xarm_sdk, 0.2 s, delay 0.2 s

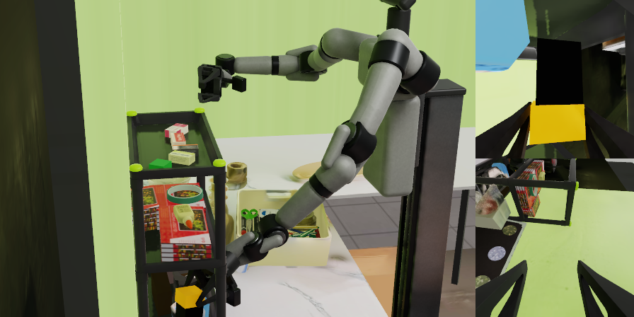R 470 -259 430, 43 90 -11, 0 12 99, 58. L 589 371 123, 76 50 -42, -53 85 5, 52. Camera 753 1793 1003, -17 -92 -35, -98 19 0
right.set_servo_cartesian([470.3, -259.2, 429.9, 96.5, 2.9, 154.6])
right.set_gripper_position(551)
left.set_servo_cartesian([589.0, 371.0, 123.4, 172.6, 64.7, -154.7])
left.set_gripper_position(493)

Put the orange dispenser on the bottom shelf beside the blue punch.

right.set_gripper_position(556)
left.set_servo_cartesian([589.6, 371.8, 110.4, 176.9, 61.2, -150.4])
left.set_gripper_position(333)
